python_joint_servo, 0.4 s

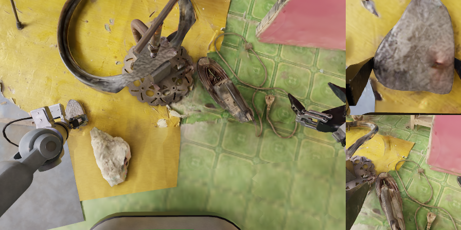R joints -104 45 55 125 46 -35 -7, 415 -336 374, 77 21 -60, 26 -97 0, 101. L joints 55 -41 20 -83 -91 19 -40, 374 348 18, 32 10 -94, 30 -95 0, 91. Camera 298 3 909, 10 -3 -99, 0 -100 3
right.servo_j([-1.815, 0.783, 0.963, 2.189, 0.810, -0.617, -0.124])
right.gripper.move(0.101)
left.servo_j([0.966, -0.722, 0.349, -1.453, -1.592, 0.326, -0.698])
left.gripper.move(0.091)

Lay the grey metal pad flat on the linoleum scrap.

right.servo_j([-1.800, 0.733, 0.905, 2.184, 0.886, -0.628, -0.072])
right.gripper.move(0.049)
left.servo_j([0.967, -0.723, 0.348, -1.455, -1.593, 0.317, -0.702])
left.gripper.move(0.101)
